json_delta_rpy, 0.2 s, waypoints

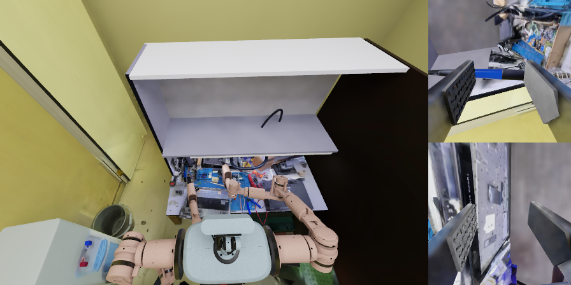R 610 -39 91, 90 12 -43, 43 -2 90, 52. L 468 223 135, 94 24 -26, -28 4 -96, 50. Camera -66 37 1241, 63 -1 -78, -3 -100 -1

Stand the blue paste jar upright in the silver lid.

{"right": {"position": {"x": -0.1, "y": 0.1, "z": -0.1}, "grip": 0.62}, "left": {"position": {"x": -49.1, "y": 37.7, "z": 13.2}, "rotation": {"roll": 0.1, "pitch": 0.5, "yaw": 10.5}}}
